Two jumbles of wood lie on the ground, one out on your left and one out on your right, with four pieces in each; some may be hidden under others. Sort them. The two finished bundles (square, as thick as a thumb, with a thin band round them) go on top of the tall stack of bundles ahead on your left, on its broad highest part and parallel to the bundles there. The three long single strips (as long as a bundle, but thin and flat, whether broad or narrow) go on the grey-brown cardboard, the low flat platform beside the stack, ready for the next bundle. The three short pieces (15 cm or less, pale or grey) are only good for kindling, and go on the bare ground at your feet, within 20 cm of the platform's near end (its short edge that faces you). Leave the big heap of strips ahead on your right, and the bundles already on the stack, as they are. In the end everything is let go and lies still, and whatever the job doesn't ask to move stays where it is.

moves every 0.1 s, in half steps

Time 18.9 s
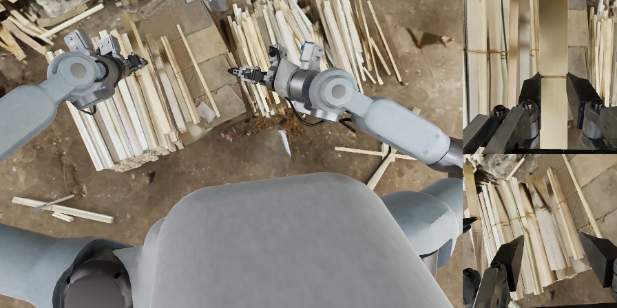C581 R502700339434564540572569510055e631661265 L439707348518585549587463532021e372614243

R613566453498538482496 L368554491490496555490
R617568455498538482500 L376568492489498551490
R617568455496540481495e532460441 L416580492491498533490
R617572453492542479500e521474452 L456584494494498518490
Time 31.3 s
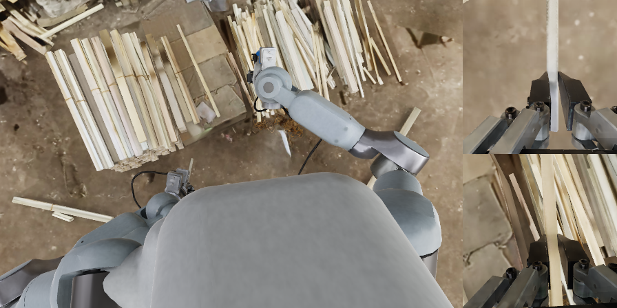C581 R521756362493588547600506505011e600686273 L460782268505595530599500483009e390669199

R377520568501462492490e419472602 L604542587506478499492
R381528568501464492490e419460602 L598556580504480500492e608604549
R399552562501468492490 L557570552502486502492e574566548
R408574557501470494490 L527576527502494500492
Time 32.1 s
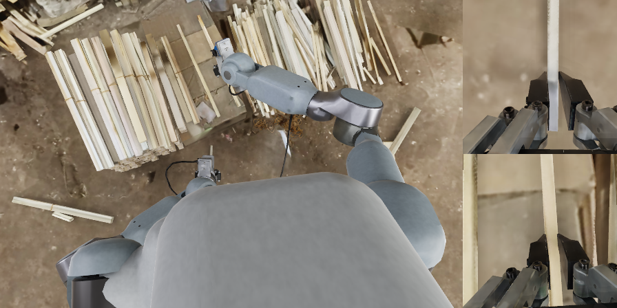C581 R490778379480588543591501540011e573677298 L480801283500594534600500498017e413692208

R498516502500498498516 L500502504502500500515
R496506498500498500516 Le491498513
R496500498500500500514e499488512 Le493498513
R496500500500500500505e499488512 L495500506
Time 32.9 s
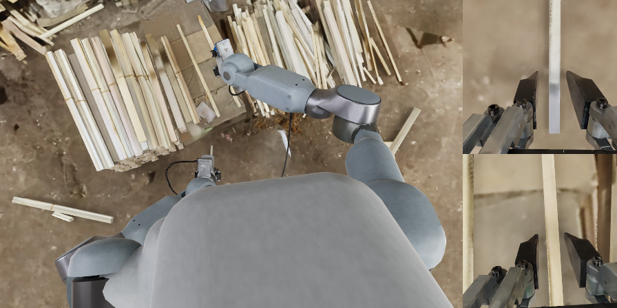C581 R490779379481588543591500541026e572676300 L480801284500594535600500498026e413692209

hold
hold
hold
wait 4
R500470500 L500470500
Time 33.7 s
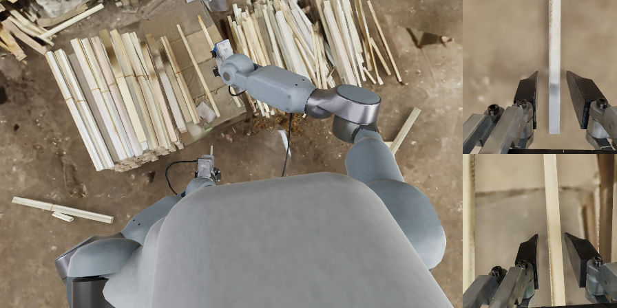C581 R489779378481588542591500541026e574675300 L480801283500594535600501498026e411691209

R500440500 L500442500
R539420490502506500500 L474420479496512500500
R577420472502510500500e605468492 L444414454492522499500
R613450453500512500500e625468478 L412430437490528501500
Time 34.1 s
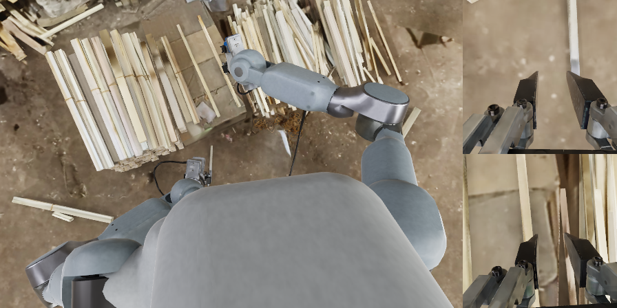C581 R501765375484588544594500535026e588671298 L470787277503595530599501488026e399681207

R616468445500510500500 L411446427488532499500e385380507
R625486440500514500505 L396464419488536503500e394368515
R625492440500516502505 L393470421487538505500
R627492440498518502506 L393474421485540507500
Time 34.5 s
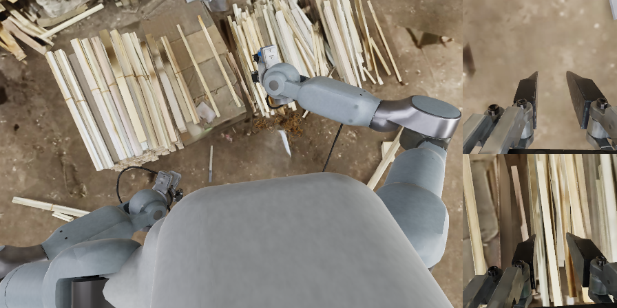C581 R528762365489588546597500524031e611666288 L449780261508598519593500462026e379655209

R630492443498520500500 L391476425483542508500
R628492445500520500500 L382480432485544511500
R628494443500520500500 L377484439485546511500
R629494441500522500500 L369490447485546513500
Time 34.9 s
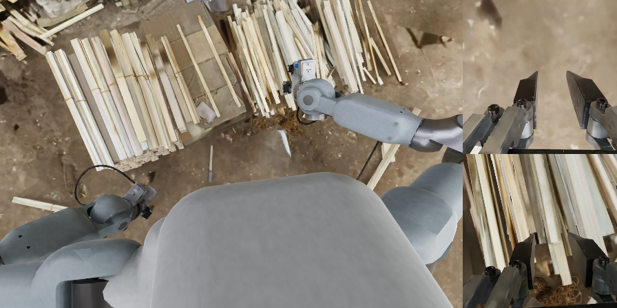C581 R555761354496588547600500509033e628657275 L425776247506600506575500434026e371633211

R628492443498522500500 L362494458486544515500
R628494443498522500506e560448424 L359498468488544517500
R630492445500522500506e554444425 L360500476488546517500
R630494443500524500506 L359504486490546517508
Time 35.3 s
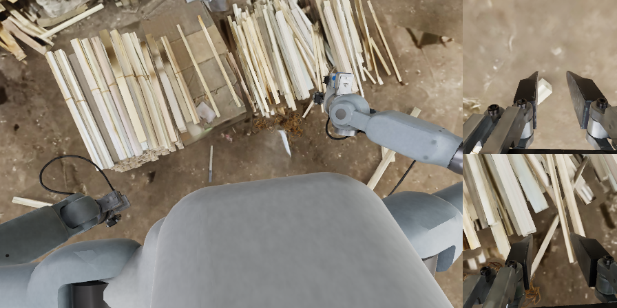C581 R581759344504588547600500492039e640645261 L398776241495600498548500412027e370622211

R634494443498524498500 L354506493492544519508
R632494445498522498500 L353510499494542520509
R634494445500522500500 L355512506494540518505
R634498443500522500500 L355512508496538518506
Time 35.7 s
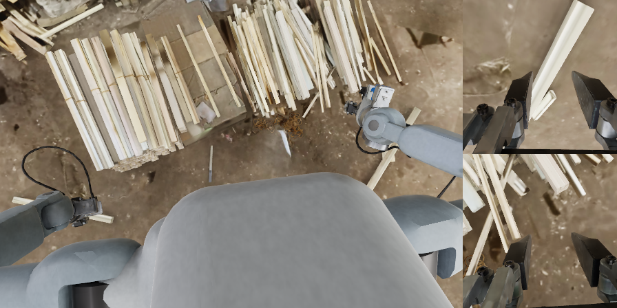C581 R608757333511588546597501476041e646630251 L369778241482598497518500402037e370621211

R637500439498522498500 L354512512498538518500
R639508442498522498507 L358516512498536518506
R642514444498522498507 L356520510500532516505
R640528444496520496507 L364534509501528514506
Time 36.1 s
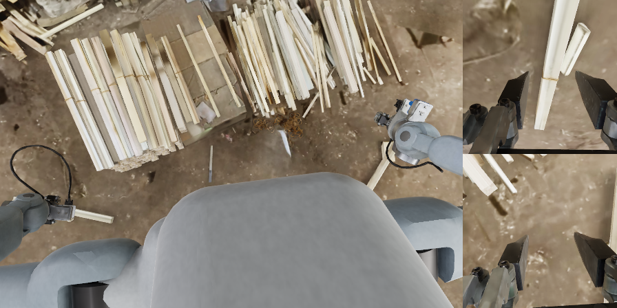C581 R630758324516588544593501463046e648618247 L345781244473596502494501400043e370624211

R640538444498520496500 L367544505501526514500
R628562446498518498500 L415554504501516508500
R624580448498518496500 L452558499501508506500
R592606463498516498500 L484538500
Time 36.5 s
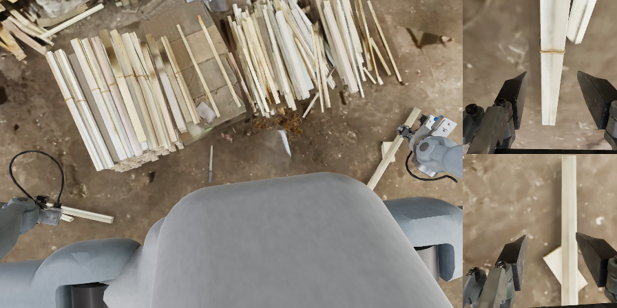C581 R657772314523588541586500450049e647622247 L327792245468594507480500402047e372636212

R567622471498514498500 L494512499e505518492
R538606484498508498500 L494498501e503504490
R523582490498506498500e482584494
R514542497e491548487 L504504498
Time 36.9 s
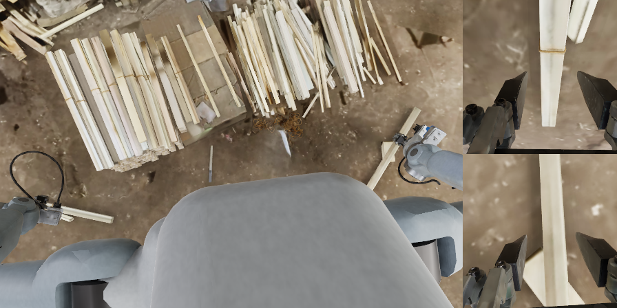C581 R662791311526589539584500445049e645639249 L326792245467594507480501402047e372638211

R509514495
R510500499
R504500500
R504500498
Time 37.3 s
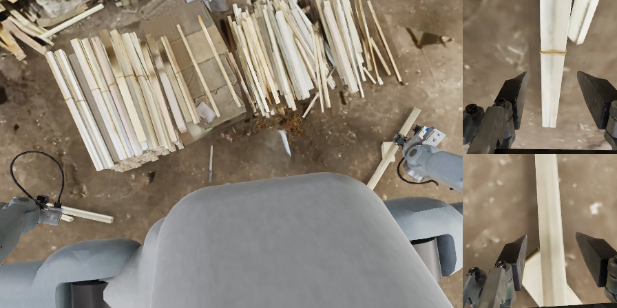C581 R663792311526588539583500444049e644641248 L326792246467594507480501402047e372639211

hold
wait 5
R500514500 L500518498
R500526498502500502500 L502534498
R498530500 L502538500
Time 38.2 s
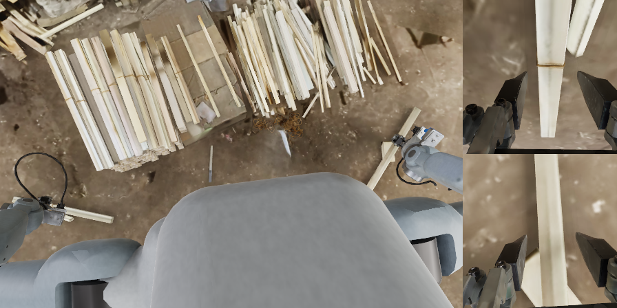C581 R663795311526588539583500444049e644643248 L327797245467594507480500402047e373642212

R502526498 L496532504
R500516500502500500460 L494518503500500502460
R498510500502498502460 L496506504500500502460
R498504500500500500462 L496500504500500500465
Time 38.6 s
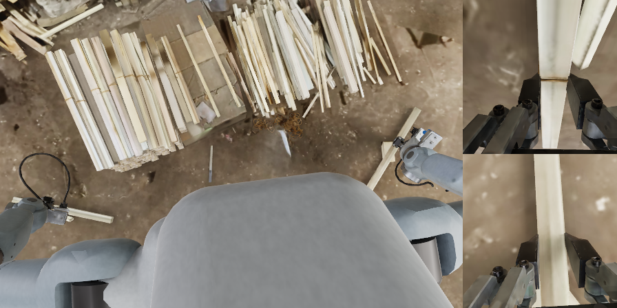C581 R664797311525588540583501445025e643646248 L327800245467594507480500402021e375646212

R500502498498500500476 L498500502500500500480
R498502498500500500476 L498498502500500500481
R498502498500500500476 L498498502500500502481
R498474498 L498470502
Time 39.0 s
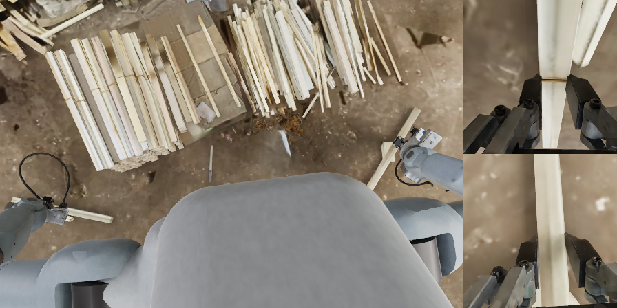C581 R664797311525588539583501444025e643644248 L326800245467594507480500402020e374644212

R498444498 L500444502
R500404502 L500406500
R494384503 L508386501
R491398505 L510402503
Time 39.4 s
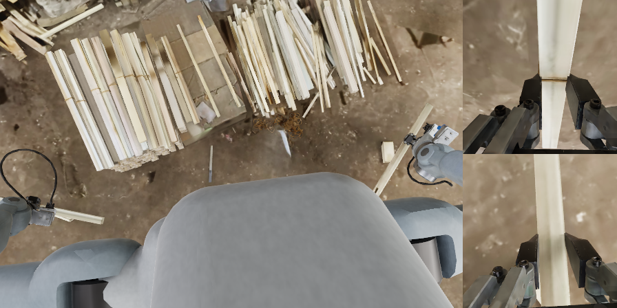C581 R665779310526588539583500444025e647629247 L324781245465594507480500402020e370628211

R487424505 L514430501
R488462501 L516468500
R494486501 L508488499
R494500501 L508502499
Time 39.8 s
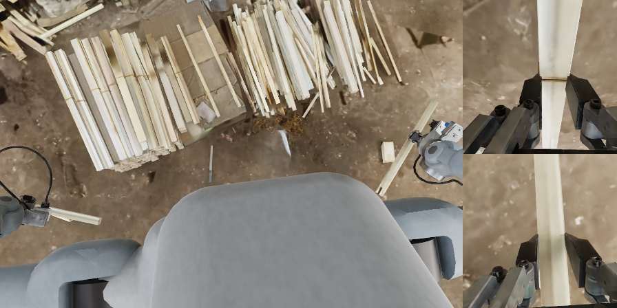C581 R664772311526588539583501445026e648621247 L326774246466594507479500402020e370620211

L502500496
hold
hold
hold
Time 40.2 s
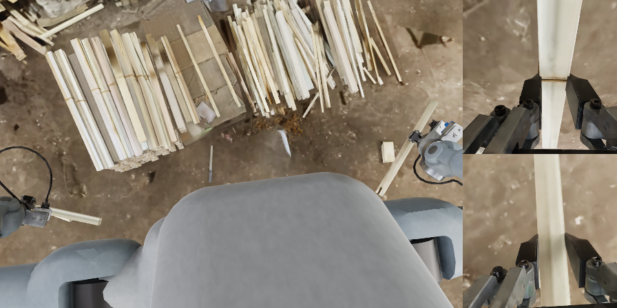C581 R664772311526588539583501445026e648621247 L326774245466594507480500402020e370620211

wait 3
R492470503500498500490 L502474502502502500490
R483442506500496502490 L502448504502506500490
R445424527502490502490 L509408513500512502490
R405422543504486502490 L522386520500516500490
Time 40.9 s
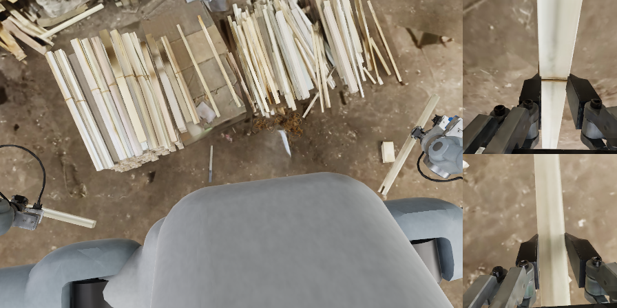C581 R657761313524588540585501448026e648613246 L326760247466594509474500403020e371606212

R366440553504484504490 L540380538500520500490
R360456556502484504490 L551384549500522500490
R353474560501482506490 L567394571502524500490
R353480564503480506490 L568398579502524502490
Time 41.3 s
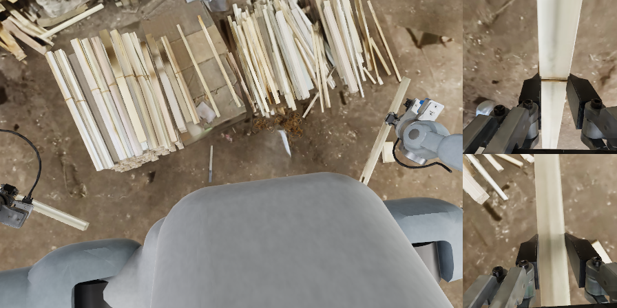C581 R631753324517589543591503458026e648614246 L335737257466593514460499408021e376585212

R355488562503480506490 L582412589504526500490e531426513
R355492562503480506490 L581418593504528500490e531436515
R355494560503478506490 L585430595502530500490
R357494560503478506490 L587434597502530502490
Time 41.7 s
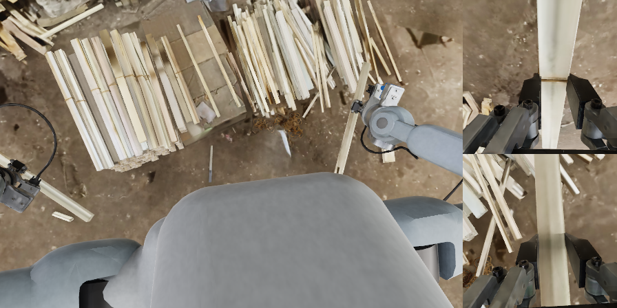C581 R602752335508589546596506472026e646630249 L350721274468592521443499418021e381574214

R359496562503478506490 L588438603504532502490
R359496562503478506490e467608527 L590442607504532500490
R363496563503478506490e457610530 L588446609504530500490
R365498561501480506490 L585450611506530503490
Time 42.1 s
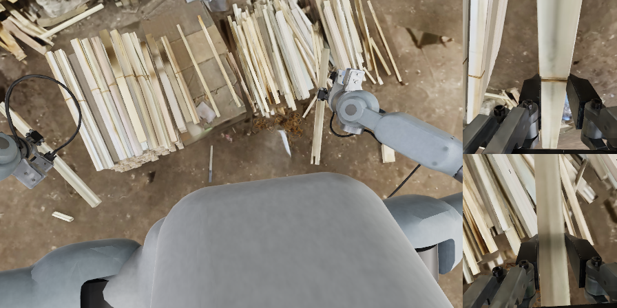C581 R573752346496588547599510489026e639650256 L367710295472591529427499431021e382573215

R367500561502478504490 L585460615506530503490
R365496563504478504490 L585466615504528500490e476540538
R367500559502478504490 L580478621504526500490e473554554
R365500559499478506490 L574490626506526503490
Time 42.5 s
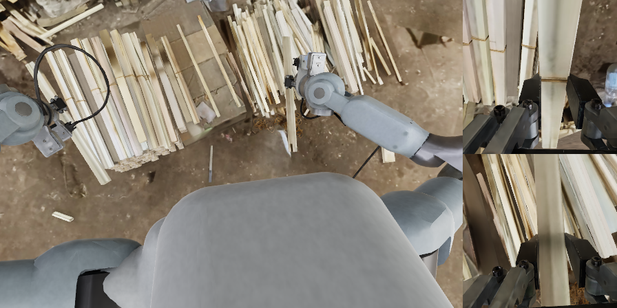C581 R545752357485588546599514505026e626666268 L383705318477590536415500447021e378581225

R369500561500480504490 L566518625504524500490
R369500561500480504490 L558536624504522500490
R367502561500480504490 L547562611502520500490
R369504561500480504490 L542578599502518502490
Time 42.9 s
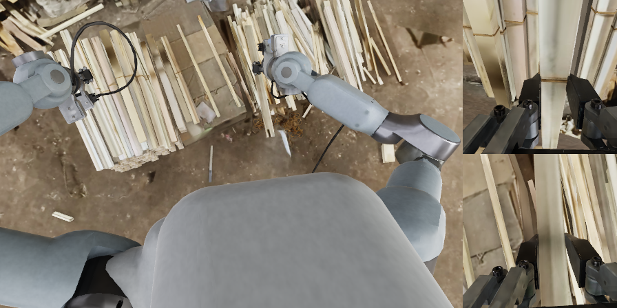C581 R517752369476587542596517520026e607674282 L396713341483589542408501461021e380586247

R367510561500482504490e405496587 L520584558500510502490
R371516559500482502490e399484588 L507578527
R375526562502484500490 L495558506
R377536560500484500490 L498536504
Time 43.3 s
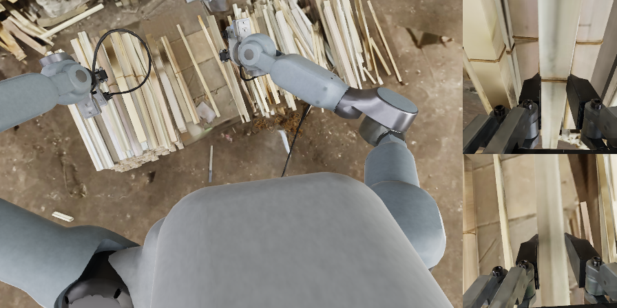C581 R489755380467586539592520533026e586673297 L398727346484589542407500464021e384591261

R390564551498486500490e374480558 L498516504502502500521
R406582553498490500490e365474547 L498504504502502500521
R458596538500494496490 L496500502500500500518
R494596521500496496490 L496500502500500500505
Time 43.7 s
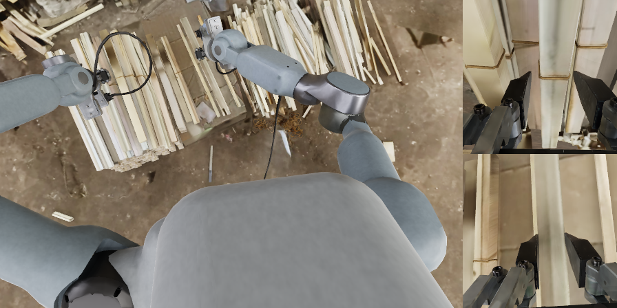C581 R470769387462586535589522541026e563671304 L398728347485589542406501465040e384592262

R517576510 L496498502
R514550503
R508522503500502498516
R506510501500502498516
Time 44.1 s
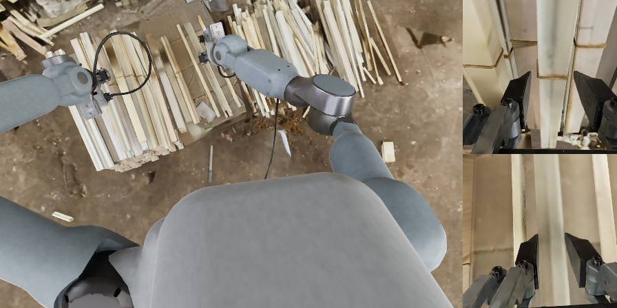C581 R472778388464586535589521540026e557672304 L397728347485589542406501465040e384592262

R504504500500500500514e499488508
R500502500500500500505e499488510
R506502505
R506502505
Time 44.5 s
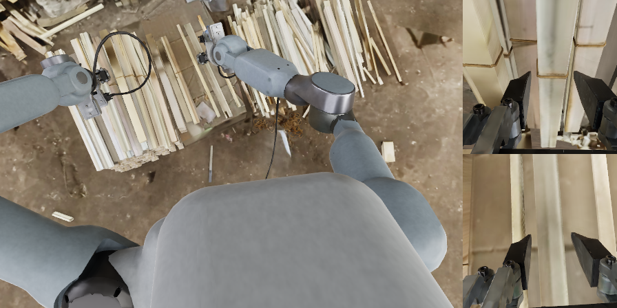C581 R472778388464586535589521540040e557671305 L397728347485589543406501465040e384592262

hold
hold
hold
hold
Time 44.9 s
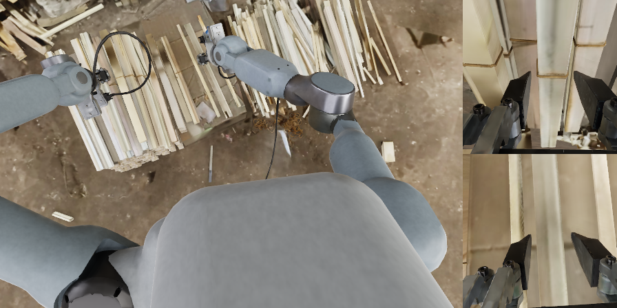C581 R472779387464587535589521540040e557670305 L397728347485589543406501465040e383592262

hold
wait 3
R500470500 L500470500
R502440500 L500440500
R540420484500500500500 L486422462498492500500
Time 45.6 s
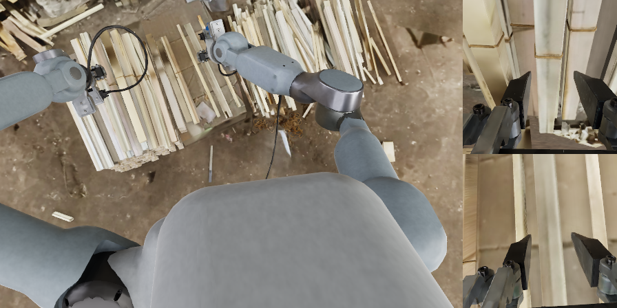C581 R474771387465587535590520539040e564669305 L396720346484589542407500464040e382589256

R576420461498502500500 L468424420494486497500
R608450443498504498500 L457456385492484495500
R609472431498502498500e635476475 L452480377492484495500
R616490423496502496505e626470470 L449512366491480493500
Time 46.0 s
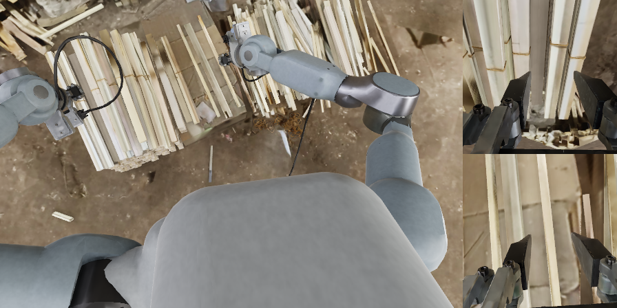C581 R497763377468588535592519535041e591665302 L385713323481592535412499453040e375588232

R626492430497502494505 L446524374491478493500e484526382
R621492432496504496505 L442540376489478491500e503488426
R626498428494504495500 L438546379491476493500
R624498428494506495500 L430554376488474495500
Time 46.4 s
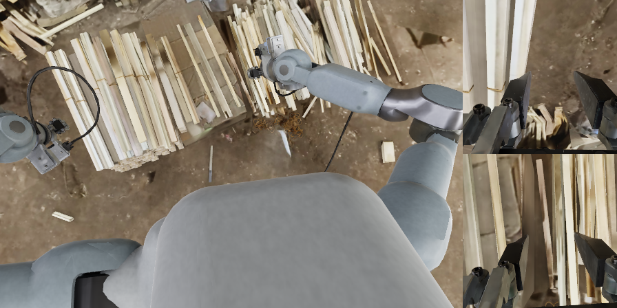C581 R523762365473590534593516532046e613659292 L374721299482595526420501439040e375586217

R626496430495506493500 L432560377487474493500
R624496428495506493500 L430562380487472491500
R628496430495506493500 L427564382489472493500
R628498430493506493506 L427570384489474493500
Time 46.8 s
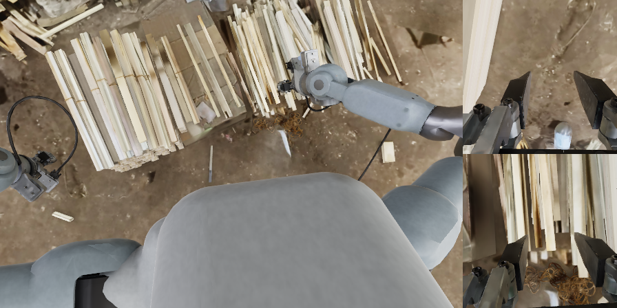C581 R545761353478592532595514527046e628651281 L363732279485597516431501427040e376583217

R628496430495506493506 L429574382489474491500
R628496430495508493506 L431582387489472491500
R628498428493508493500 L431588391489474491500
R627498432493508493500 L440598399491476491500
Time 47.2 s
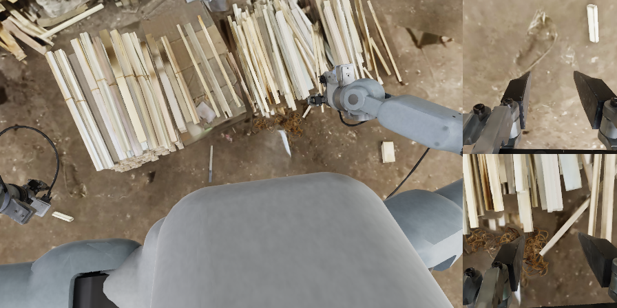C581 R575760339484594529597510521053e641637265 L350751255491599507447501415040e373594216

R629498433495508493500 L437602405493476493500
R631498433495506493500 L448614418493476491500
R632498431493506493500 L449622427493478493500
R633500433493508493505 L461626450497482494500
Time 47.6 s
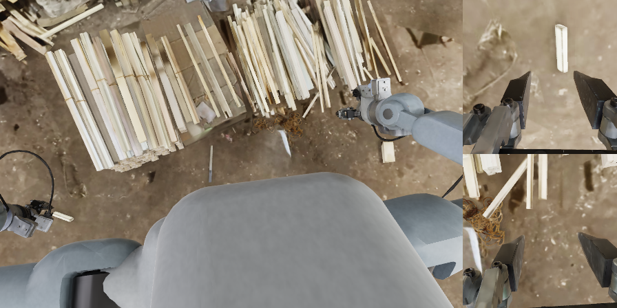C581 R597759328488596526598508517053e646626254 L343772241498600502459501409040e370614212

R635502433493508493505 L465628466496482496500
R638510431493508493506 L473604487498486498500
R637516433493508493500 L480578500502492500500
R638530431493508493505 L481536504
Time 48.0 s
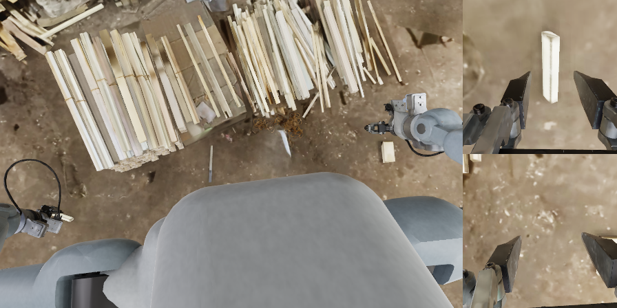C581 R625761314493597522599505511060e648616245 L340795236501600500467500406040e373640208

R635540433495508493500 L490510503
R627564436493508493500 L490496503
R619584440493508493500 L496498502
R587608454495506493500
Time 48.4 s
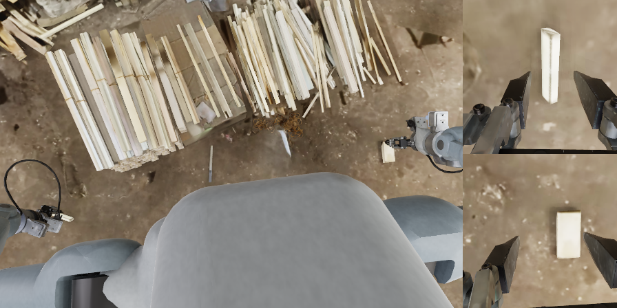C581 R648775304496598520600502506063e648620248 L339796236501600500468501405040e374642208

R568622463495504493500
R536606478494502497500
R525582486e484576515
R517542496e492542499
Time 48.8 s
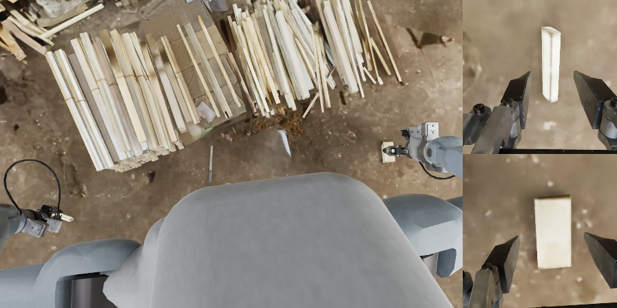C581 R653794300498598517600501505063e645635254 L339796236500600501468501405040e374641208

R509514493
R508498497
R504498500
R504498498
R504498498
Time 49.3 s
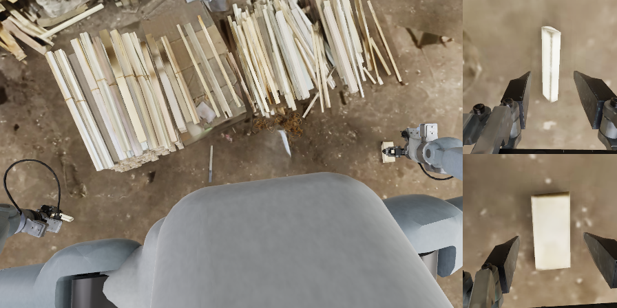C581 R654795300498598517600501504063e644637254 L339795236500600501468501405040e374642208

hold
hold
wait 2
R500514500 L500514500
R500528502 L498526500498498500500
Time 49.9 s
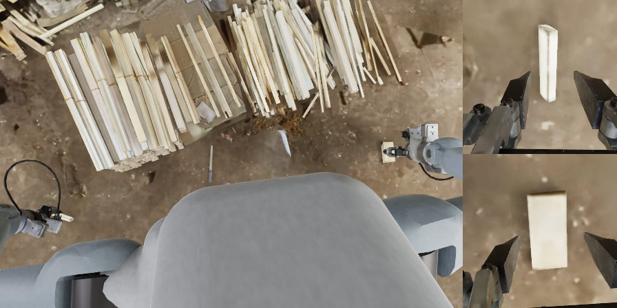C581 R655796300499599517600501504063e644637254 L338797236500600500467500405040e374643208

R498534502 L502530504
R500530500 L497526506
R502518498500502498460 L498516504502500500460
R500508498500502498460 L500508504502500500460
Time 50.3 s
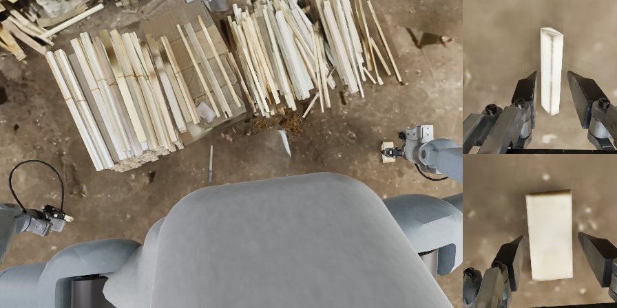C581 R654801300499599517600501503053e643642256 L338801236501600500468500405028e376648208

R500504500500500500460 L500502502500500500472
R496504500500500500463 L502502502500500500487
R496504500500500500463 L504502502500500500487
R496502500500500500463 L504502500500500500487
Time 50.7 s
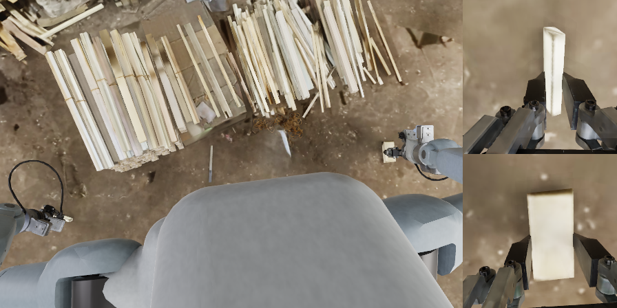C581 R655801300499599517600500503039e643641255 L338801236500600500468500405015e376647208

R496474500 L504474500
R496446500 L504444500
R502406504 L498406500
R497382508 L506386499
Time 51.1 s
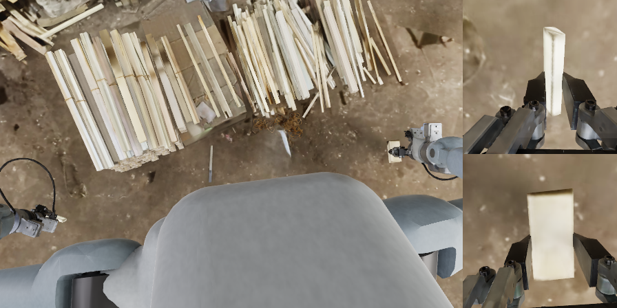C581 R655788299500599516600500503039e646631252 L337788237500600501469501405015e372634208

R493396509 L508402497
R489422507 L515430495
R488462503 L515468493
R498486504 L507490495
